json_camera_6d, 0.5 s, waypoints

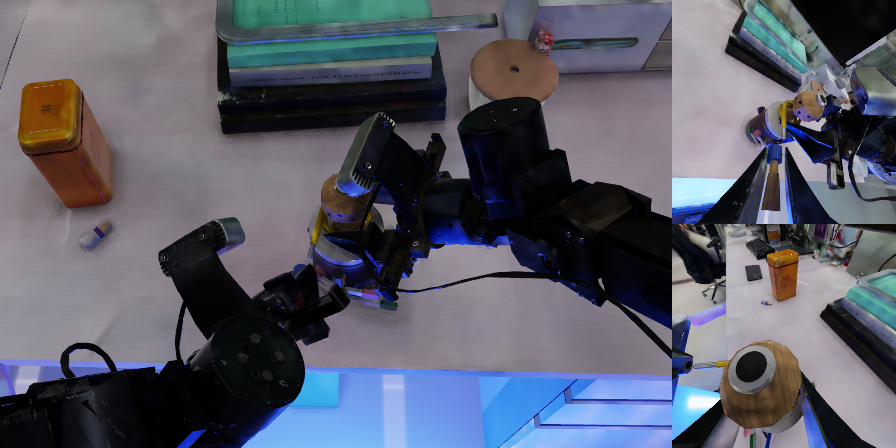R 11 -7 637, -80 1 60, 34 -81 48, 50. L -33 50 577, 32 -49 81, 76 -39 -53, 14. Camera 682, -1 -48 -88
{"right": {"position": [0.011, -0.007, 0.637], "rotation": [-0.486, -0.587, -0.648, 0.344, -0.810, 0.476], "gripper": 0.050}, "left": {"position": [-0.033, 0.050, 0.577], "rotation": [-0.571, -0.783, -0.247, 0.757, -0.386, -0.528], "gripper": 0.014}}

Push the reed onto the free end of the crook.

{"right": {"position": [0.011, -0.007, 0.637], "rotation": [-0.488, -0.581, -0.651, 0.341, -0.814, 0.471], "gripper": 0.042}, "left": {"position": [-0.029, 0.045, 0.573], "rotation": [-0.586, -0.772, -0.247, 0.740, -0.385, -0.551], "gripper": 0.007}}
